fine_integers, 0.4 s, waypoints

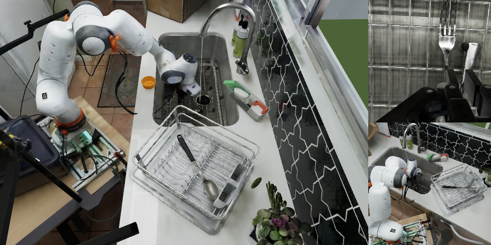R 488 -243 86, -11 12 -99, 68 73 1, 16. Camera -94 -852 1127, 41 40 -82, 70 -72 0
48846,-24328,8593,-10969,-27817,-1066,1588

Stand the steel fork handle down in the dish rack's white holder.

48418,-24661,2711,-11111,-27762,-986,1631
